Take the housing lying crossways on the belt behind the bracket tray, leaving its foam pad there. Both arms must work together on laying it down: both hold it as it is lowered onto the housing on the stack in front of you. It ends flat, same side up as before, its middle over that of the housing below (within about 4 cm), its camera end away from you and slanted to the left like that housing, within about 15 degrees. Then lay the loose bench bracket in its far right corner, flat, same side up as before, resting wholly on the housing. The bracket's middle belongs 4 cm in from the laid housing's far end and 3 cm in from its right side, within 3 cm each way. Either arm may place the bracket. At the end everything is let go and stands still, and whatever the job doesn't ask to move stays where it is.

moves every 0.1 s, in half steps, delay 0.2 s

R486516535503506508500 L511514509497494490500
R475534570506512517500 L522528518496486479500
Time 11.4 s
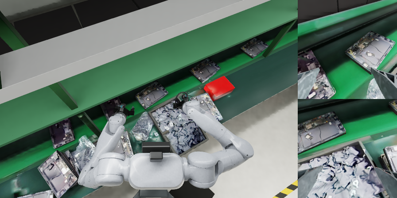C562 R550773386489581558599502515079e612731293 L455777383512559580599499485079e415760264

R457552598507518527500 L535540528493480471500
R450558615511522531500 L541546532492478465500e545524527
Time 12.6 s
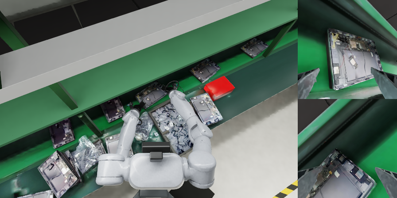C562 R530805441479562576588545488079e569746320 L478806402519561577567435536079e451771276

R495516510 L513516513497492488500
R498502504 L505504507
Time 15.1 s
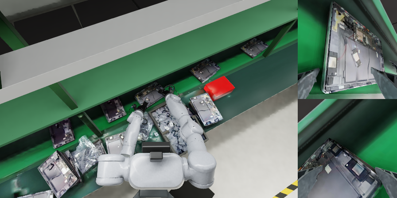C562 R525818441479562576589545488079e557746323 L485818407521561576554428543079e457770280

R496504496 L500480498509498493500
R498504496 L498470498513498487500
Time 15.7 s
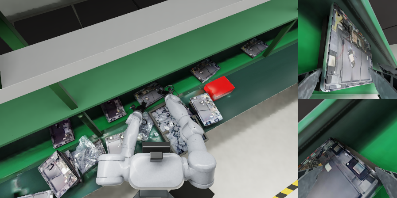C562 R524818440479562576589545488079e558747323 L484812407523551583547420537067e457771276

R498504498 L516448504520492482474
R498502498 L518454504516494482482
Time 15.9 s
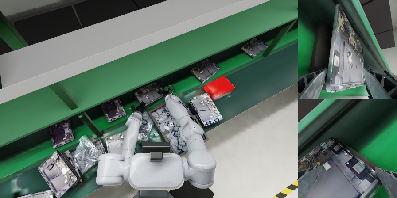C562 R524818440479562576588545488079e558747322 L484807407522544587541415533051e458771273

L510472503511498489474
L504490500505500494482
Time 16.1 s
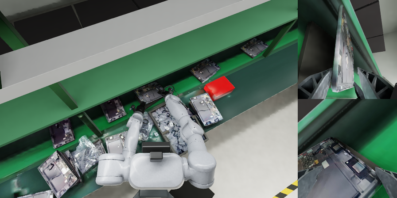C562 R524818440479562576588545488079e558747322 L485802408522536590535410528034e459771272

L500502498500500498479
L500502498500500500487
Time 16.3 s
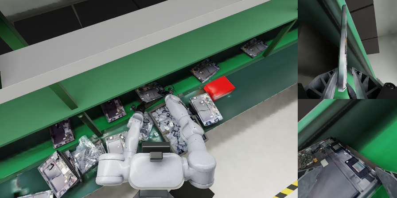C562 R524818440479562576588545488079e558747322 L486799408523533592531408525018e460771271

L502502498500500500493
L502502498500500500493
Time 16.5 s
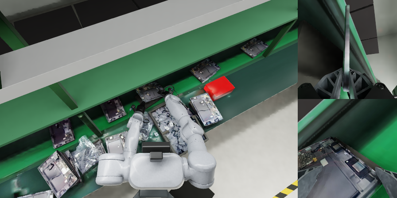C562 R524818440479562576588545488079e558747322 L486800408523532592531408525008e460771271

L502502498500500500493
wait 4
R514492497 L498498496502502500493
R528482497 L495494493504504502493
R550462485502496502494 L492480485506504499493
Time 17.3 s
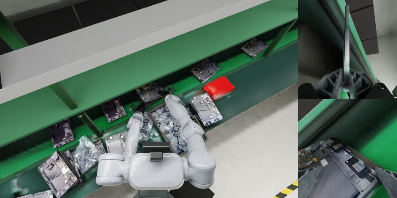C562 R524818440479562576588545488079e559747322 L486800408523532592531408524008e460771271

R567446475501492506494 L490464481509504495493
R581432456501484512490 L485444468511506487493
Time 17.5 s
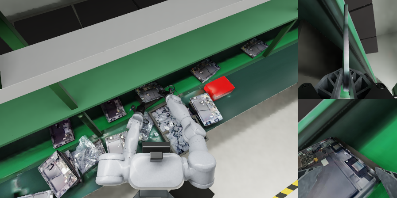C562 R525816438476562575588546489077e563748320 L486799407524531592531408523008e459771270

R585424441503478514493 L480430460514508481493
R576426430502476516490 L477434449514510483493
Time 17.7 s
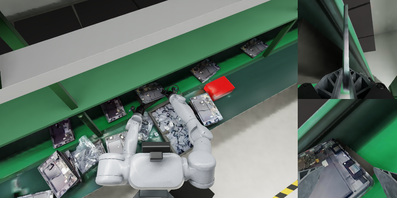C562 R529810434470561573586550494072e574749316 L486796404528528592529406520008e458771266

R562434424498474518493 L476442443512510485493
R539444416492476523491 L469452428509514487493
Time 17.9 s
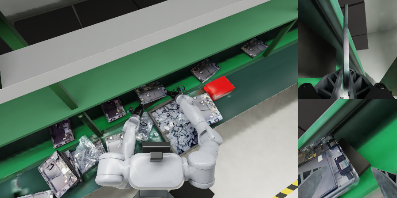C562 R535803427458559569582557502066e586748310 L485790399533522592523404515008e456771262

R525452412487478529494 L465460416509516489493
R511460399478480536492 L453470394507520493493
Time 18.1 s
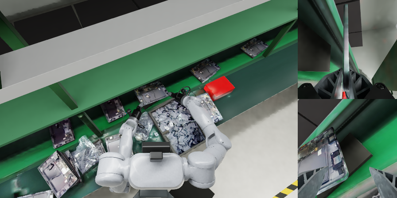C562 R538796418446556563576564509060e595745304 L483785392539517591517402511008e454771256

R508464390470482539494 L447472378505524492493
R502468386468482541492 L437476369505526494493
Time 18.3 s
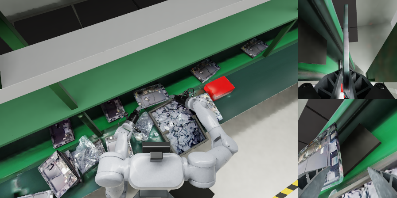C562 R538791408433552554566574511055e601742299 L480781383546513588514401507008e449768248

R500472387466482541494 L435480369505528494493
R495478397470476535492 L440486381502528496493
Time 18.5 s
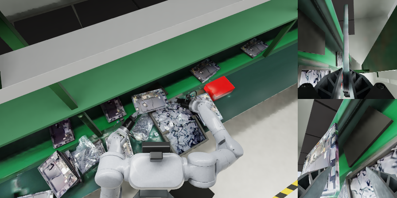C562 R537787395421545542552585506050e605740294 L475779370554509583511401504008e442764239

R492480407477474530494e521472496 L445490394500528496493
R478484419485470525500e516460522 L451490410500528496493e394424477
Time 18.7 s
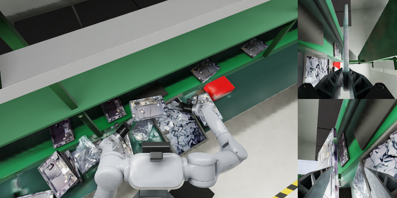C562 R535784383412537530538593498045e608739290 L470777356563507577508400502008e435758231

R472486427492464519500 L452496423500528498493e386422496
R450482436496460516500 L457502429498534500493
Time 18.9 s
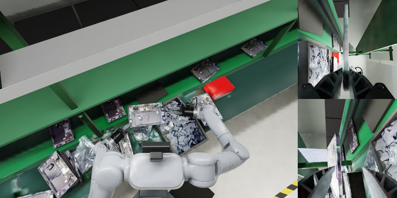C562 R533781373405527517526596494041e610736291 L465775346571504570506400500008e427752227

R436482441500456516500 L459500435498534498493
R421480443502454516500 L459496445500532496493e413438539
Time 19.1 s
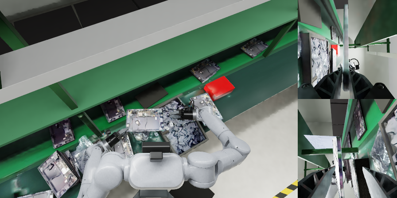C562 R528780364402519502519598494041e610733295 L461775338578503562504400500008e416744226

R413484447503456514500 L463498448500530498493e410430549
R413484451504458515500 L471502451498532500493
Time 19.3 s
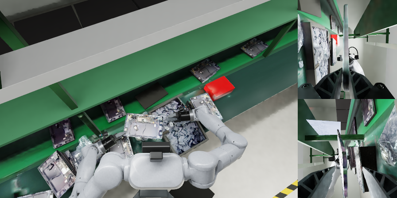C562 R521778356402513486513599496041e607731302 L457775331585502552502400499008e409739229

R414486455504460515500 L474500457498528498493
R428490462503468512500e439496562 L477498469498522498493
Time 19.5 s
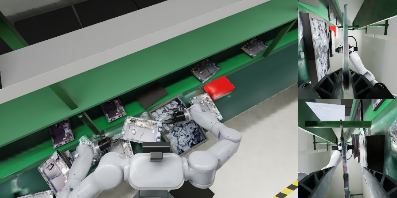C562 R513777350405507471508600498041e602732308 L453775325590501543502400499008e401733234

R441490470503474510500e444488556 L482496476500518498493e452448557
R449498472504484502494 L491494491502510498493e459452550
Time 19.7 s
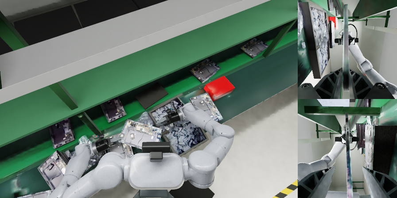C562 R505776345409502458503600498041e596733314 L451776321594501534501400500008e396729238

R446498476504494500494 L499498494498506502493
R454498475502498500490 L500496500
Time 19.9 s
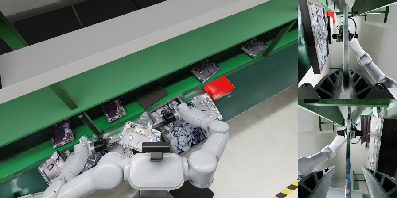C562 R499775342413499451500600499040e591733319 L449775319596500529500400500008e392725242

R460498478502500500492e493488511 L500492504e488480521
R473500485502500500486e494478517 L500492504e485478525
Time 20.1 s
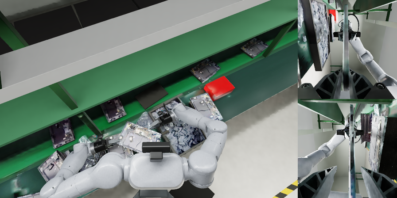C562 R494775339413500450500600499034e590733319 L449776318596501528501400501008e390722245

R485502490504498498489 L502496500
R494500501504500498476 L502494502
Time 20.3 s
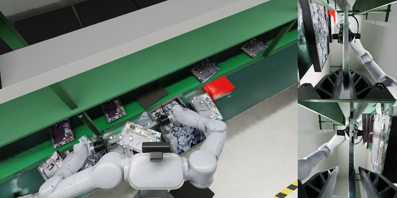C562 R490775337413499450499600498027e589733320 L449775319596501528501400500008e389721246

R498498504504500500481 L500494502
R500496504502500500493
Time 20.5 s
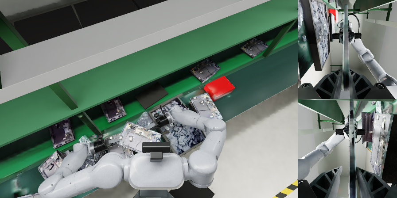C562 R488775336414499450500600499014e589732321 L449775318596501528500400501008e389720247

R500498504502502500493
R502498504502502500493
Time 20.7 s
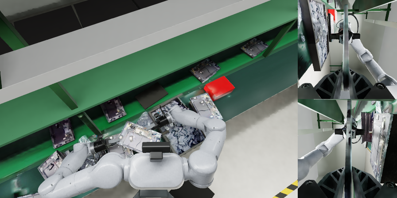C562 R488775335414500450500600499008e589732321 L449775318596500528500400500008e389720247

R502498504
R502498504
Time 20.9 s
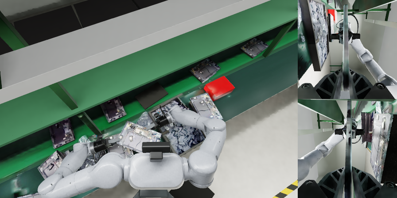C562 R488775335413500450500600499008e589732321 L449775319596500528500400500008e389720247

R500500504
hold
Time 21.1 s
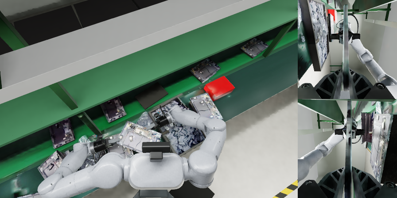C562 R488775336413500450500600499008e589732321 L449775319596500528500400500008e389720247

hold
L500502500500500500523
L500502500500500500523
L500500500500500500517
hold
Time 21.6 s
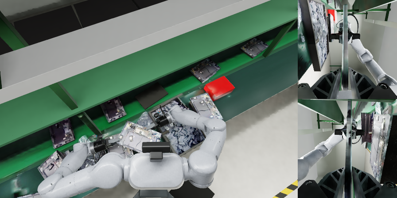C562 R488775336413500450500600500008e589732321 L449775319596500528500400500020e388720247

hold
hold
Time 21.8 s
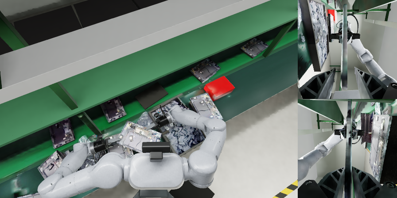C562 R488775336413500450500600500008e589732321 L449775319596500528500400500029e388720247

hold
R489500491502504500493 L492502495498496502500
R478502484502510500493 L483504490496492504500
R464504464500520502493 L468508481491482507500
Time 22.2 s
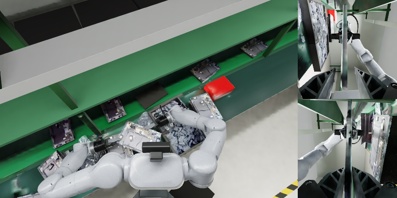C562 R488775336413501451501600500008e589732321 L449775319596500528500400500029e389719247

R451510453502526502493e531508471 L457510473489476511500e514466439
R450510444500526502493e525510470 L453514465489474513506e526468426
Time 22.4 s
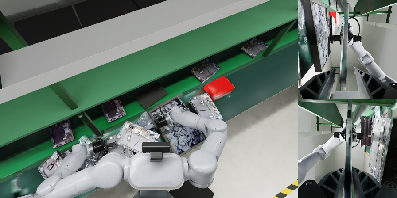C562 R484776335410501456501600502008e591732319 L446775318595503532502400502029e389718244

R450512444500524498493 L455514465490474515506
R455512449500522500493 L463516466490476517500
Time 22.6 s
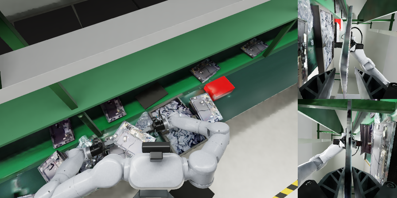C562 R479776331406501466500600503008e593734316 L442776315591508540506400506030e391715238

R459512451500520500493 L469518467492478517500
R458516455500518500493 L474520463494478519500e565500418
